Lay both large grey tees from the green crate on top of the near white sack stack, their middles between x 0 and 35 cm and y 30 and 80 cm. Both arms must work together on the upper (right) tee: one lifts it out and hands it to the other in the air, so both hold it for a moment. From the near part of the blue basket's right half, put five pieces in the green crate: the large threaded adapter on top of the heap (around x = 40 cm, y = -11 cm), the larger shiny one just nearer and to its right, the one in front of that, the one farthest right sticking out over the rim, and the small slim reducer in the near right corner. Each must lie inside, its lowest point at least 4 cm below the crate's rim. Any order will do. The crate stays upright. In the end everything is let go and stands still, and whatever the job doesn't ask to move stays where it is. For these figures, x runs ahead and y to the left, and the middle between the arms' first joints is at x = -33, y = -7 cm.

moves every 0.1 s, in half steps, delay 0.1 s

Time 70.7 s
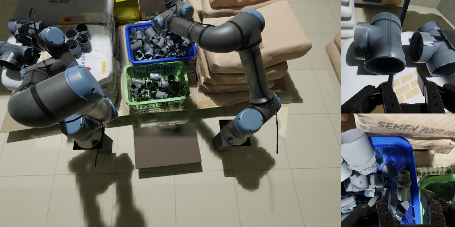C568 R520753478524595479509476403051 L327691419428560535524474594042

R500496500
R500496500
R500496500
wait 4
R504512498
R508526495
R513546489
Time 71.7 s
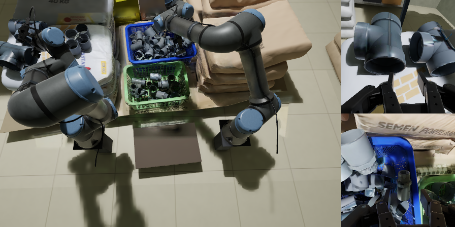C568 R521753478524595479509477403051 L327691419428560535524474594042

R515560485
R515558487
R513548491
R509534493
R507530492
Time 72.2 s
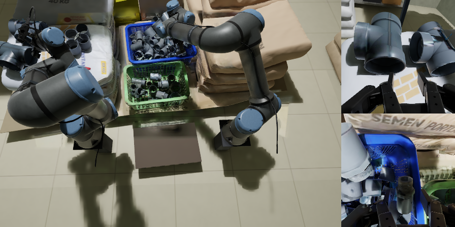C568 R523763476524595480510477403051 L327691419428560535524474594042

R504518496
R502510498
R502504500498500500460
R502504500498500500460
R500504500498500502460
